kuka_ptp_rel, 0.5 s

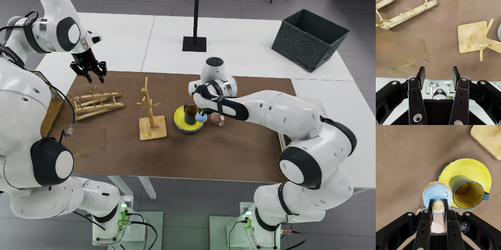R joints -6 -1 40 -118 4 121 -105, 454 -63 192, 1 6 -100, 67 74 5, 19. L joints -9 -17 8 -103 2 86 0, 451 424 402, 0 0 -100, 4 -100 0, 50. Camera -183 -1 1040, 55 1 -84, 4 -100 2

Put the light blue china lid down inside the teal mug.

R: PTP_REL {A1 4.30, A2 11.74, A3 -0.87, A4 12.75, A5 -8.09, A6 -3.94, A7 5.56}
R: GRIP(0.2)
L: GRIP(49.9)
